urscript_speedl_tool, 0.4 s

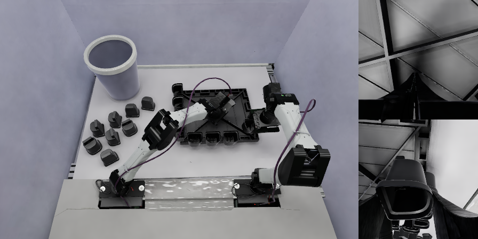R 336 809 423, 9 99 14, 5 13 -99, 60. L 195 939 523, 43 84 33, 61 0 -79, 0. Camera 960, 0 87 49, 100 1 0

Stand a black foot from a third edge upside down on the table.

speedl(in_tool([0.009, -0.115, -0.252, 0.78, -0.65, -0.25]), a=5) # right
rq_move(198) # right
speedl(in_tool([0.088, -0.007, -0.106, -0.02, 0.23, 0.00]), a=5) # left
rq_move(255) # left
